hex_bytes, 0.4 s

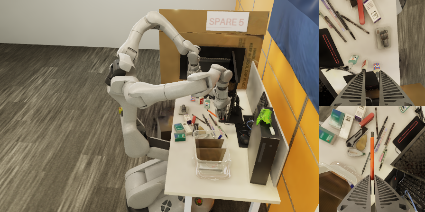R 384 1057 1412, 11 99 10, 82 -14 55, 8. L 261 1050 1787, 12 94 32, -94 1 34, 37. Base. Camera 1245, 0 56 83, 100 0 0

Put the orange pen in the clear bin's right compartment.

61D6787B68897526C9FFF800800800800800800AF0800800800
